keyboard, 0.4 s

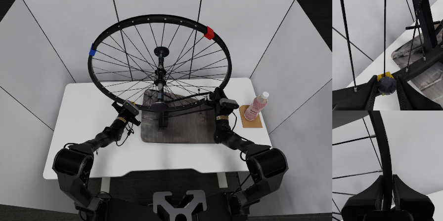R 242 748 536, 2 -13 99, 95 30 2, 13. L -174 868 525, 23 42 88, 73 52 -44, 28. Camera 1035, 0 87 50, 100 0 0

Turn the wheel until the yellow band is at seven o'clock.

R> x5 L> i2 q3 l1 x28
